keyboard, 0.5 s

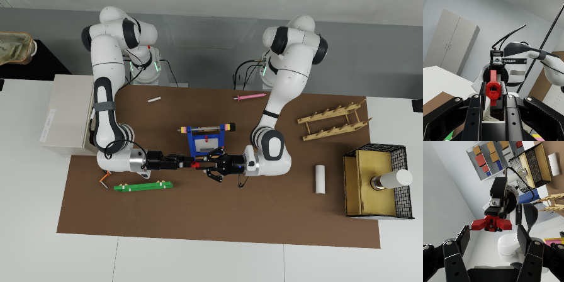R -77 1028 208, 100 -7 -6, 9 90 42, 71. L -48 1028 199, -99 -16 -3, 4 -43 90, 24. Camera 1449, 0 96 27, 100 0 0

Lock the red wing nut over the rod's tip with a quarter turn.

L> x24
